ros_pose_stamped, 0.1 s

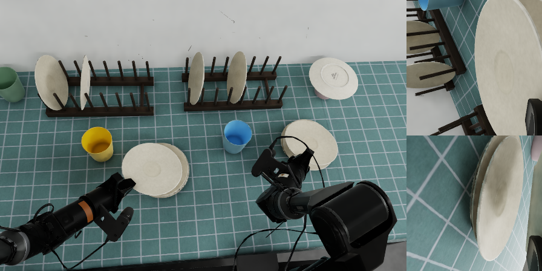R 296 -357 94, 63 -56 -53, 41 -34 85, 3. L 242 86 108, 55 -61 -57, -38 43 -82, 3. Camera -1 -6 910, 42 -11 -90, -7 -99 9
right_pose: {position: {x: 0.2959, y: -0.3570, z: 0.0940}, orientation: {x: 0.795, y: 0.364, z: 0.195, w: 0.444}}
right_gripper: {position: 0.0033}
left_pose: {position: {x: 0.2424, y: 0.0858, z: 0.1084}, orientation: {x: -0.313, y: 0.829, z: -0.433, w: 0.166}}
left_gripper: {position: 0.0034}

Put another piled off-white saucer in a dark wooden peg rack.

right_pose: {position: {x: 0.3016, y: -0.3533, z: 0.1026}, orientation: {x: 0.801, y: 0.357, z: 0.226, w: 0.423}}
right_gripper: {position: 0.0000}
left_pose: {position: {x: 0.2495, y: 0.0917, z: 0.1159}, orientation: {x: -0.302, y: 0.837, z: -0.415, w: 0.187}}
left_gripper: {position: 0.0000}
